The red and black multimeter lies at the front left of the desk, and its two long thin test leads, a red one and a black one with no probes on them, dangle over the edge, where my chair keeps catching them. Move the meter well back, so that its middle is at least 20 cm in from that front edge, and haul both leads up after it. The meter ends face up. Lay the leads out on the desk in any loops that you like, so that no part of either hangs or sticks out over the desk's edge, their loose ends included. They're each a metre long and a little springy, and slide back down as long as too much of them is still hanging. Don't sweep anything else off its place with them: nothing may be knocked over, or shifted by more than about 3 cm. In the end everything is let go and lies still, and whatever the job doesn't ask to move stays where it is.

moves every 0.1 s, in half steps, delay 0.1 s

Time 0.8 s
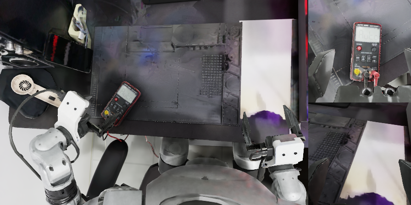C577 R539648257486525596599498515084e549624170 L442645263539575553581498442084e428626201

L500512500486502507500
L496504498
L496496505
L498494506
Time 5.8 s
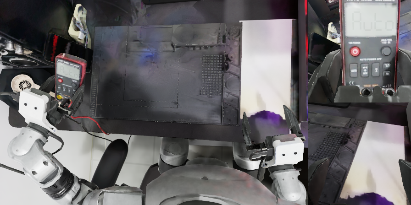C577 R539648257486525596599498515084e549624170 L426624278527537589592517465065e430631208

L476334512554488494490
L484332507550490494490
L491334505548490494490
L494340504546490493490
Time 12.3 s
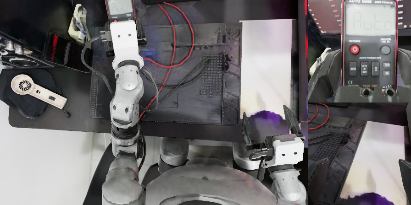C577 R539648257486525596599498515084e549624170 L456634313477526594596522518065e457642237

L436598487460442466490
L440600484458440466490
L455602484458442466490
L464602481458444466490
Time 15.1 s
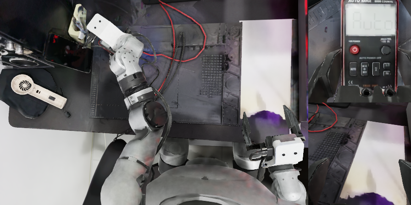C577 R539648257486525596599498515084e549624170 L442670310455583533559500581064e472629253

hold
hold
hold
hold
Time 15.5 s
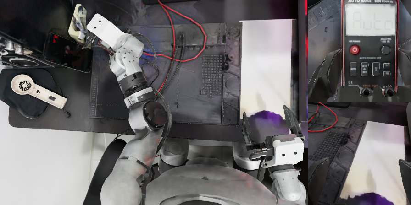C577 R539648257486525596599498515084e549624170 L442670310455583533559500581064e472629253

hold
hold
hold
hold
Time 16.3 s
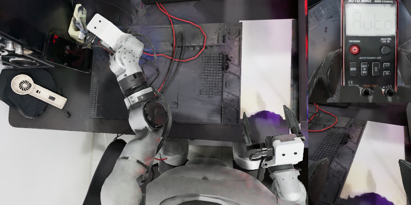C577 R539648257486525596599498515084e549624170 L442670310455583533559500581064e472629253

hold
hold
hold
hold
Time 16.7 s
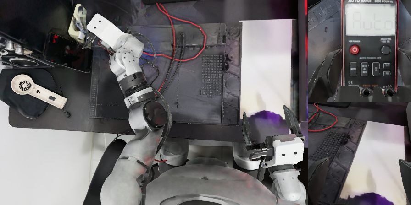C577 R539648257486525596599498515084e549624170 L442670310455583533559500581064e472629253

hold
hold
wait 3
L501502498500500500520
L501502498500500500520
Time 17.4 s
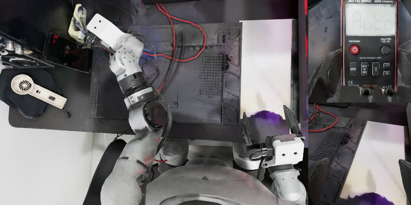C577 R539648257486525596599498515084e549624170 L442671310455583532559500581065e472629253

L500500500503500499517
L496480516511496500500
L494480515508496501500
L497486512506498500500
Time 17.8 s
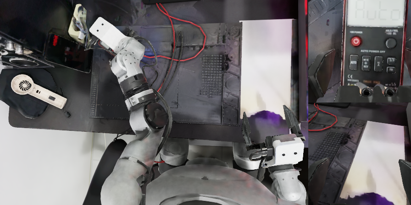C577 R539648257486525596599498515084e549624170 L443673308456584530559502581083e472630252

L499492508
L497496503
L497496501
L497496501
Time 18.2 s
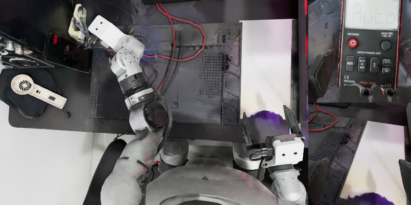C577 R539648257486525596599498515084e549624170 L443672309456584531559501581083e472629252

hold
hold
hold
hold
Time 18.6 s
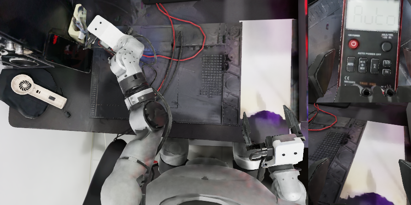C577 R539648257486525596599498515084e549624170 L442671309455584532559501581083e473630252

L497464501507512509500
L495428502516524519500
L494406498528540527500
L499406493534550529500
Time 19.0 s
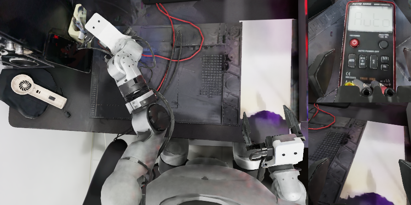C577 R539648257486525596599498515084e549624170 L441665309454579540565500576083e473632250

L507424483542562530500
L516434483549574528500
L529444475554582526500
L548456468551586523500
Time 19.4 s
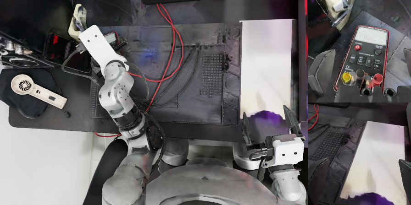C577 R539648257486525596599498515084e549624170 L438654305461558571588500548083e464643236

L558466452537592509500
L558464442524594499500
L559478423511596494500
L552486413507592492500
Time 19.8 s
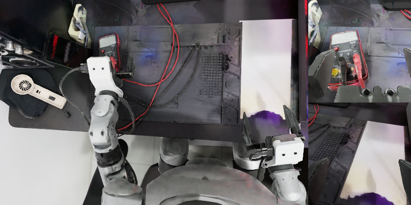C577 R539648257486525596599498515084e549624170 L448652295506543590600501493083e447645215

L551500402491574501489
L547514396473554513489
L548528388461540523481
L547538385455536527487
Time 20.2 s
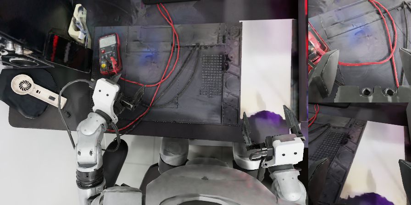C577 R539648257486525596599498515084e549624170 L459654278544552573586499449070e437637202

L525526424469520518493
L506512464485506509500
L490502492497496503500
L486502497
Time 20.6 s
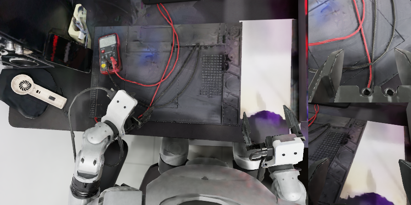C577 R539648257486525596599498515084e549624170 L465658266548567557578498437060e433633200

L486502498
L486500498
L487498501
L490498503
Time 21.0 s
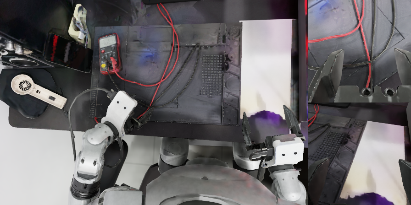C577 R539648257486525596599498515084e549624170 L464658265547568557579498438060e433632199

L496500500
hold
hold
hold
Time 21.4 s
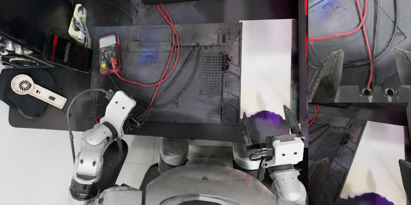C577 R539648257486525596599498515084e549624170 L463658265546568557579498439060e433632199

hold
L491538475487514510467
L481576447477526519467
L483592452480524518479
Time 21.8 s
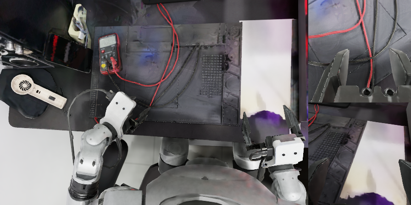C577 R539648257486525596599498515084e549624170 L462661263546571553577498436039e432631198

L493582475492514510500
L500556494499506502500
L502538494
L501524498
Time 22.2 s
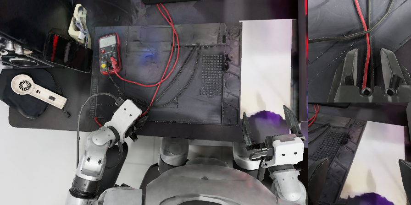C577 R539648257486525596599498515084e549624170 L460673258546577545572498431027e431629196

L501520498
L503514499
L500512496
L499512493
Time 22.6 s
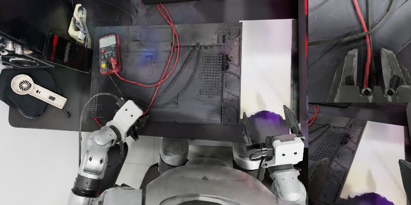C577 R539648257486525596599498515084e549624170 L461675259547575546571499429027e432629196

L497512490495498502500
L497512490495498502500
L497512492495498502500
L499510493
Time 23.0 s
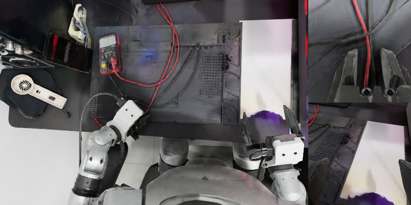C577 R539648257486525596599498515084e549624170 L461675259547575546571499429027e432630196

L499510493
L497510492495498502500
L497510492495498502500
L497510492
L497510492
L497510492
L497510492495498502472
L497508492495498502472
L493508495497496503486
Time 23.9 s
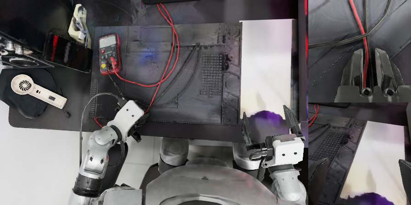C577 R539648257486525596599498515084e549624170 L462675259548575545570498428009e432630196

L491508494496496505495
L491508494497498503495
L491508494497498503495
L491508494
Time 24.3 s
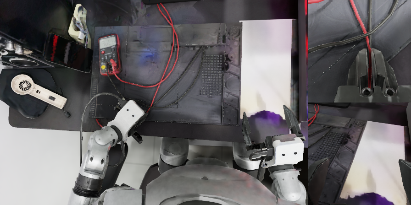C577 R539648257486525596599498515084e549624170 L462675259548575546570498429005e432630196

L493508495
L496490498
L497472501
L501440507499504497495
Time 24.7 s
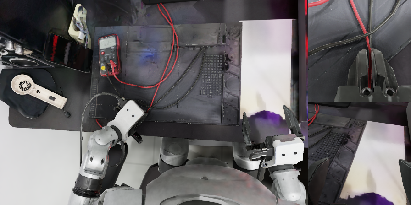C577 R539648257486525596599498515084e549624170 L461675259546576545571499430005e432629196

L516410515506514491495
L538394528513522488495
L550398531514526486495
L576418535509534489495
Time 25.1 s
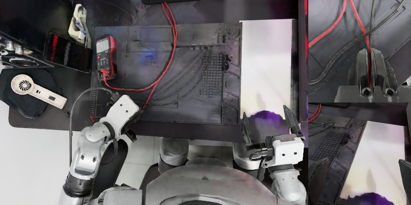C577 R539648257486525596599498515084e549624170 L462663261549576543568498427005e429627201

L595436537506542491495
L612460533500546494495
L614478527496544494496
L613484531495542496496
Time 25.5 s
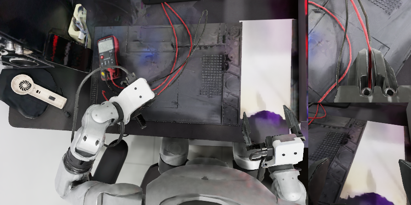C577 R539648257486525596599498515084e549624170 L477651270560571535550501413005e429627220

L613488531493542495496
L610486532494542498496
L606486537496540498496
L598500540501542498496
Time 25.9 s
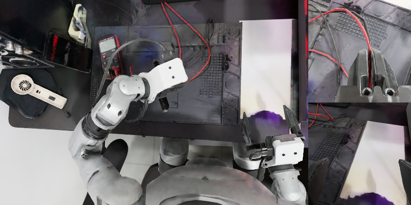C577 R539648257486525596599498515084e549624170 L496649277568571518528497404005e438627240

L589518541501542498496
L559544535504532500496
L535558530506524500496
L516564524509518499496
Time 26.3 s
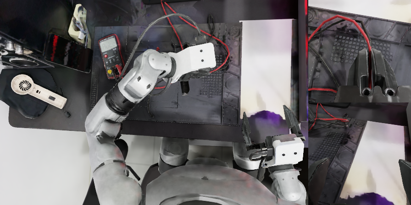C577 R539648257486525596599498515084e549624170 L509655283569572503510494401005e448625250

L513562522509516499496
L508562523507516499496
L511560522508516497496
L510532517508514497496
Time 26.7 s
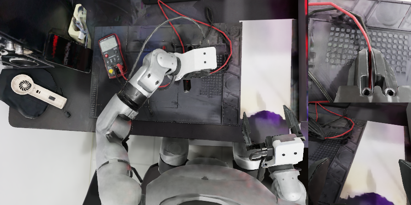C577 R539648257486525596599498515084e549624170 L509670285568574499504494400005e453629250

L511504511509510495496
L509484510508506497496
L510484508508504497496
L510484508506504496496
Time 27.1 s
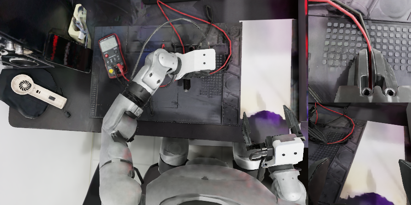C577 R539648257486525596599498515084e549624170 L509674286568573497501495400004e456630250

L510484508506504496496
L510484508505504498496
L509486504503504497496
L508488501
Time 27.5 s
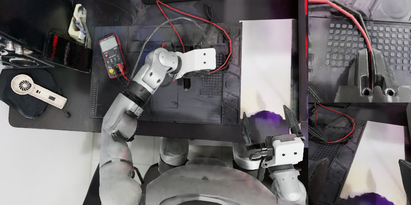C577 R539648257486525596599498515084e549624170 L510674287568573498500497400004e456630250

L504492500
L504494502
L502496501
hold
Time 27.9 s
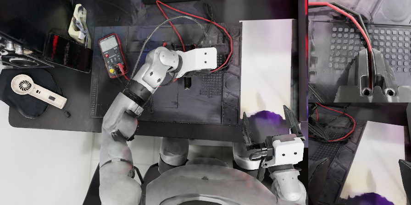C577 R539648257486525596599498515084e549624170 L510673287569573498499498400004e456629251

hold
hold
L494496526500492500496
L485494552500482500496
L479504567500476500496
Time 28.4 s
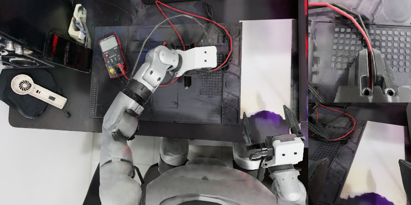C577 R539648257486525596599498515084e549624170 L510672289569573499501498400004e457629251

L476518564500476500496
L482520540499484502496
L486514518499492502496
L490506504
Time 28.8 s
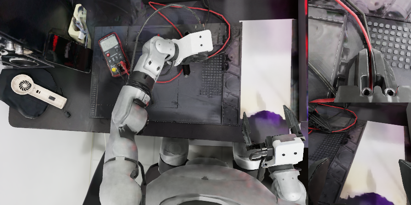C577 R539648257486525596599498515084e549624170 L508674298569572506512497401004e463626254

L495502502
hold
hold
hold
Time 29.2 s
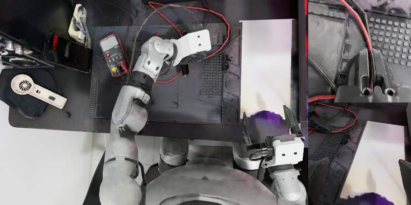C577 R539648257486525596599498515084e549624170 L507674298569572507513497401003e463626254

L499500502501500503527
L500500500502500501527
L500502500500500500519
hold
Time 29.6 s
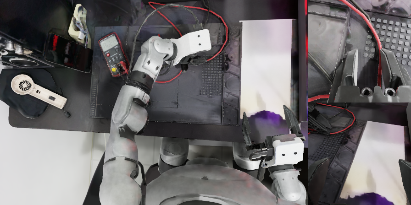C577 R539648257486525596599498515084e549624170 L507674299569572507513498401027e463626254

L496504498
hold
hold
L497468497501490492500
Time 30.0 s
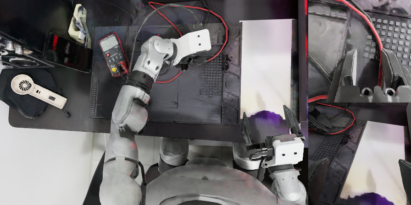C577 R539648257486525596599498515084e549624170 L507674299569572507512498401029e462626254

L494436493504482484500
L486406488506476474500
L487396480508478469500
L462410461508484469510
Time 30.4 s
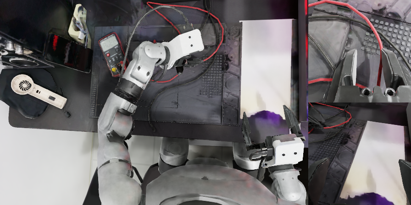C577 R539648257486525596599498515084e549624170 L503666297572568516523498403029e452628249

L434426450509486473510
L417438443512490477514
L423438441514494476509
L415438444517492474512
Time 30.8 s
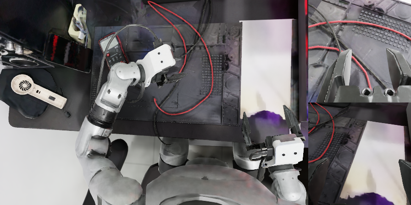C577 R539648257486525596599498515084e549624170 L490658287577559524532496405044e437630235

L414434446517492474508
L410436446519490475512
L407438447518490477508
L404434450520490478512
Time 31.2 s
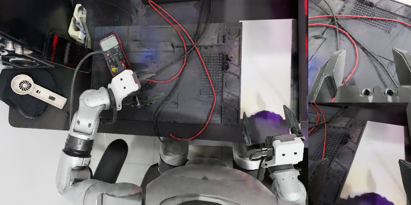C577 R539648257486525596599498515084e549624170 L474653275582547531538495408058e428627217

L402436449519490480508
L396442449518488482512
L393446446518488483508
L391450443518488483512
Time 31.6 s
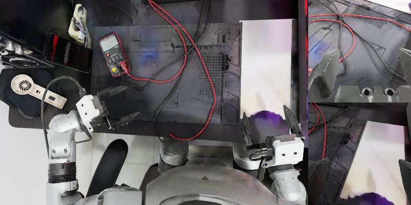C577 R539648257486525596599498515084e549624170 L458645264586535538542495410073e426624203

L390452440515486484509
L425468461511490489505
L460480482506494496500e496484490
L485492494e495486496
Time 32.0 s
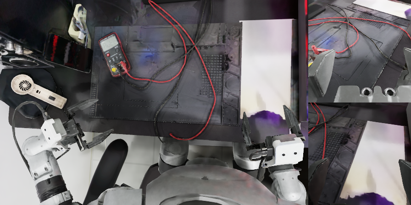C577 R539648257486525596599498515084e549624170 L444639256586525545547498412083e427623197

L491496494
L493498495
L493498495
L494498498
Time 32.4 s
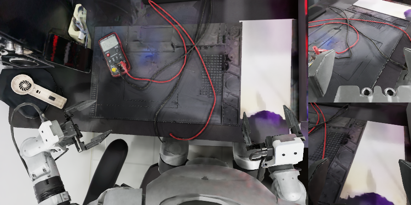C577 R539648257486525596599498515084e549624170 L443638255586524545547498412083e427622197

L496496500
hold
hold
hold
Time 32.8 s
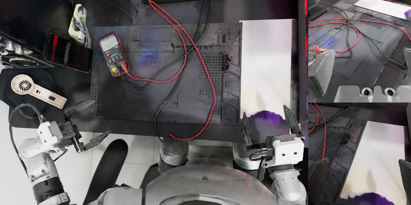C577 R539648257486525596599498515084e549624170 L443638255586524545547498412083e427621196

hold
L530530506488486513491
L560560511477472525491
L586578511468466537485
L593580516467466538490
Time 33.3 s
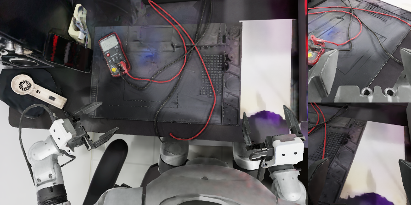C577 R539648257486525596599498515084e549624170 L448644256577536552558495418072e428619192

L592582513465464538485
L591588511463464537489
L587590505463464539484
L587594492457464537489
